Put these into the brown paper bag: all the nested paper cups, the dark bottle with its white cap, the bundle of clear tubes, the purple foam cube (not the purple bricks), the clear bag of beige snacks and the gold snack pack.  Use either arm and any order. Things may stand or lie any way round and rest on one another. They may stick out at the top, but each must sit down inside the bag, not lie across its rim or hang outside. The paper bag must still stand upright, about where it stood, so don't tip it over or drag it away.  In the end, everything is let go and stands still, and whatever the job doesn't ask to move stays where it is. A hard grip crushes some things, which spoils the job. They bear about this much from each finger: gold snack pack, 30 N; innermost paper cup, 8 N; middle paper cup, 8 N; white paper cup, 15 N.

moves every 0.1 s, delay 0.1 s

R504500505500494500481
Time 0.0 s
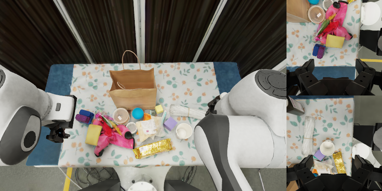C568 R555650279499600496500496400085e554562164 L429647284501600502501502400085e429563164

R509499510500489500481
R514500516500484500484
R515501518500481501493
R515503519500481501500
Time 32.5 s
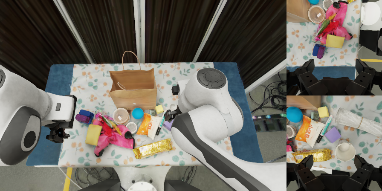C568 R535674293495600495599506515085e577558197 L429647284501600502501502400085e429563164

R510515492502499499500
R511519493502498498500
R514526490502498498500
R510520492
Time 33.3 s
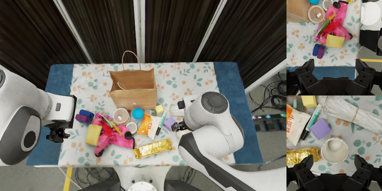C568 R543689287499600499598501518085e576557197 L429647284501600502501502400085e429563164

R501507500
R501507499
R501507500
R501507500501499499500
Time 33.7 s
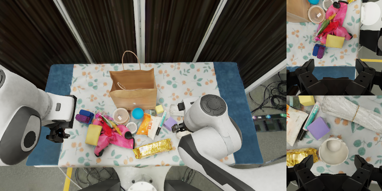C568 R544692286499600499598501518085e574557199 L429647284501600502501502400085e429563164

R500506500
R499503500
hold
hold
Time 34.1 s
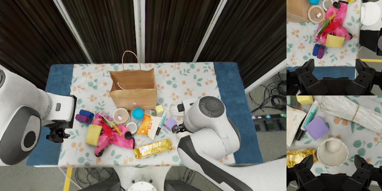C568 R544694286500600499598500519085e572556202 L429647284501600502501502400085e429563164

hold
R498510499
R497521499
R498528499
R498527502
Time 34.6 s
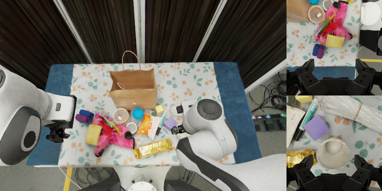C568 R544699286500600500598500519085e568556206 L429647284501600502501502400085e429563164

R499523502
R499523501
R499514500
R500504501
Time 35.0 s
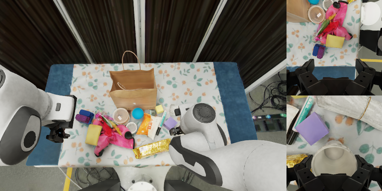C568 R543709286501600500598500519085e557556217 L429647284501600502501502400085e429563164

R501499501500500501485
R502501500500500501485
R500502499500500500488
hold
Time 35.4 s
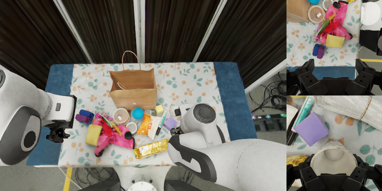C568 R543709286500600500598500519072e555556218 L429647284501600502501502400085e429563164

hold
hold
R500484501
R500468501
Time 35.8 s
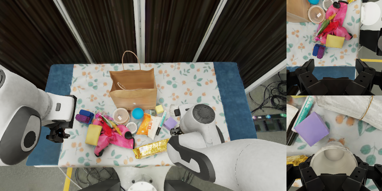C568 R543709286500600500598500519070e557557216 L429647284501600502501502400085e429563164

R501449501
R502444501499502500500
R495445503
R491446506500502499500
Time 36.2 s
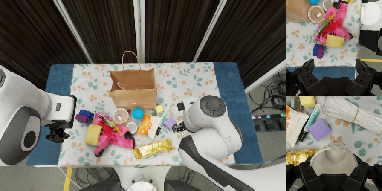C568 R543689287499600500598501518070e576558198 L429647284501600502501502400085e429563164

R488447510500503499500
R486448511
R484456513499502500500
R483465513
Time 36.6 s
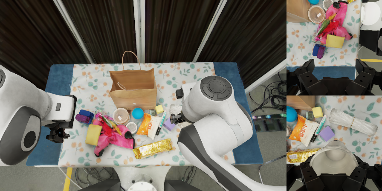C568 R537667292500600501599500514070e583560189 L429647284501600502501502400085e429563164

R491484506
R497496501
R501503498
hold
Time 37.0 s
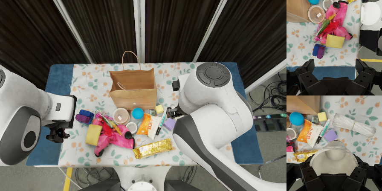C568 R534661294500600501599500514070e582560190 L429647284501600502501502400085e429563164

hold
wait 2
R492487507499501500500
R483474514
R472463524499502499500
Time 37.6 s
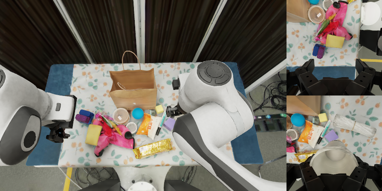C568 R532658296499600501599501513070e581560192 L429647284501600502501502400085e429563164

R467463528499503499500
R465467532
R464469533499502499500
R468478528499502499500
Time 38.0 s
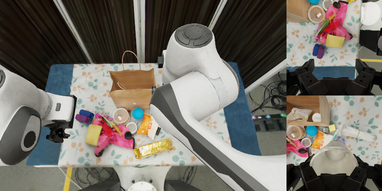C568 R519643308500600501600500510070e571556201 L429647284501600502501502400085e429563164

R473485523499502500500
R477489521499502500500
R484491515
R481494516500501499500
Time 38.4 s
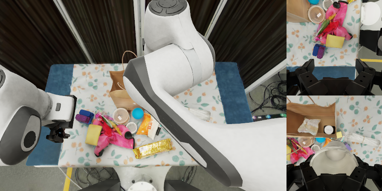C568 R508636317500600500600500507070e559555210 L429647284501600502501502400085e429563164

R477495519
R473494525500502500500
R480496518
R482501516
